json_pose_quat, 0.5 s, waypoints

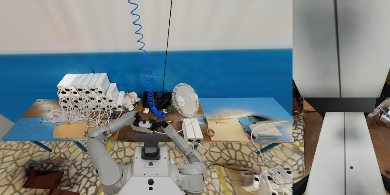R 594 12 193, 27 79 -55, 96 -26 11, 77. L 631 142 181, 9 -7 -99, -96 27 -11, 77. Camera -122 2 1424, 69 3 -72, 1 -100 -3
{"right": {"position": [0.594, 0.012, 0.193], "rotation": [0.250, -0.682, -0.556, -0.405], "gripper": 0.077}, "left": {"position": [0.631, 0.142, 0.181], "rotation": [0.014, -0.600, 0.798, -0.056], "gripper": 0.077}}

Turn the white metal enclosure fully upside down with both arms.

{"right": {"position": [0.580, 0.017, 0.167], "rotation": [0.323, -0.682, -0.473, -0.455], "gripper": 0.037}, "left": {"position": [0.626, 0.141, 0.172], "rotation": [0.035, -0.570, 0.820, 0.030], "gripper": 0.036}}
